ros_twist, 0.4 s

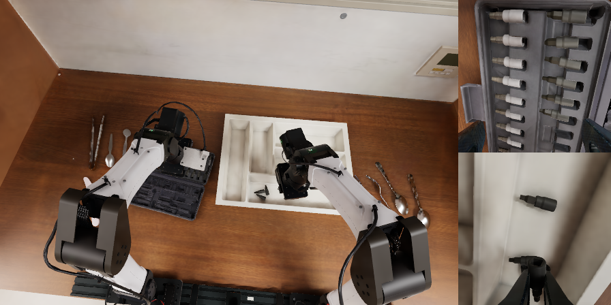R 317 -118 78, 4 8 -100, -97 -25 -6, 11. L 375 202 81, 25 -7 -97, -96 9 -25, 68. Camera 58 35 845, 43 3 -90, 10 -99 2

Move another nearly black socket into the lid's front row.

right_twist: {linear: {x: 0.031, y: 0.047, z: 0.039}, angular: {x: 0.49, y: 0.40, z: -0.19}}
right_gripper: {position: 0.005}
left_twist: {linear: {x: -0.022, y: -0.103, z: 0.041}, angular: {x: -0.31, y: -0.51, z: 0.21}}
left_gripper: {position: 0.068}
